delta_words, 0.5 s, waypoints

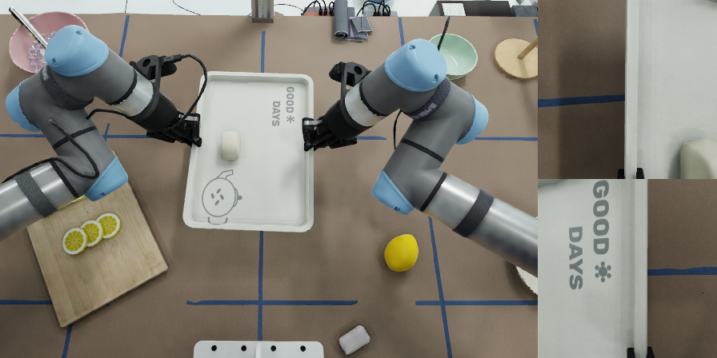R 98 692 332, -41 91 1, 91 41 -3, 12. L -160 693 342, 41 91 -2, 91 -41 -4, 11. Camera 794, 1 94 34, 100 -1 0

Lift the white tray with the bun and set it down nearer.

R right 9 up 2 near 3 close 12 L right 9 up 2 near 3 tipaway 0 close 11
